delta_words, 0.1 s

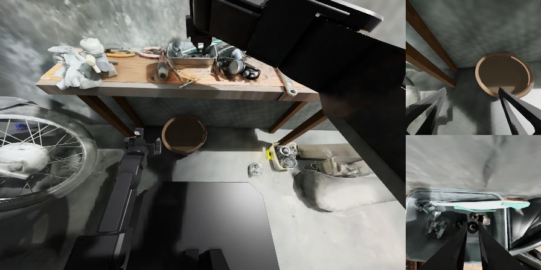R -2 217 524, -4 87 48, 100 1 8, 20. L -258 501 260, -10 51 86, 98 17 1, 99. Base. Camera 267, 2 87 50, 100 -3 0

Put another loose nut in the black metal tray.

R down 6 away 1 tipaway 0 close 12 B500500500
